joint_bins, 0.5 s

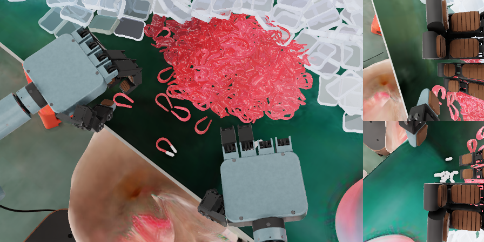R joints 146 -66 -10 72 -78 -27 -43, 467 -118 36, -2 -8 -100, -95 -31 5, 80, tips -74 -62 116, -95 -153 118, -72 -168 115, -14 -82 62, 5 -92 53. L joints -75 -111 -83 81 -144 -26 -10, 464 129 29, 12 -13 -98, 99 11 11, 17, tips -71 82 100, -72 116 108, -44 110 99, -12 82 61, 8 92 52. Camera 287 -141 756, 27 20 -94, 62 -79 1

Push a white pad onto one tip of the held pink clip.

128 128 127 125 123 126 134 154 128 128 128 127 126 128 127 126 128 128 128 128 128 128 128 128 128 128 128 128 128 128 25 129 128 128 128 128 128 128 128 128 128 128 128 128 128 128
